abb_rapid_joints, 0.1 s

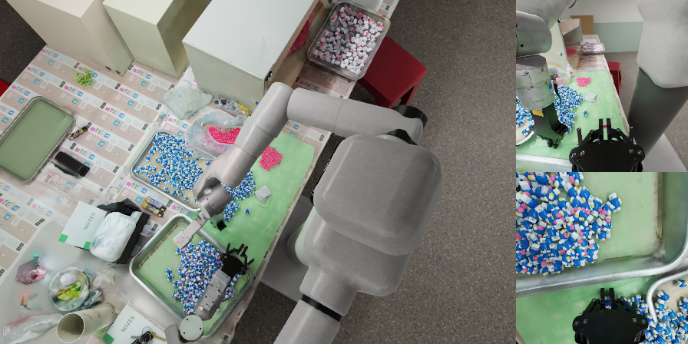R joints 78 -4 -107 -74 102 58 -19, 347 129 12, 6 16 -99, 94 -33 0, 9. L joints -80 84 129 -107 -52 -37 -50, 211 161 121, -5 -96 -28, -100 5 0, 6. Camera 147 189 1106, 14 -26 -96, -88 -48 0
T_ROB_R: MoveAbsJ [77.5,-4.1,-107.2,-74.1,101.9,58.3,-19.5], vmax, fine, tool0;
T_ROB_R: g_MoveTo 8.9;
T_ROB_L: MoveAbsJ [-80.1,84.3,129.2,-106.8,-52.1,-36.8,-50.3], vmax, fine, tool0;
T_ROB_L: g_MoveTo 5.8;

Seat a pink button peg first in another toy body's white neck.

T_ROB_R: MoveAbsJ [78.0,-5.0,-107.8,-73.8,98.9,58.0,-16.0], vmax, fine, tool0;
T_ROB_R: g_MoveTo 2.4;
T_ROB_L: g_MoveTo 2.4;
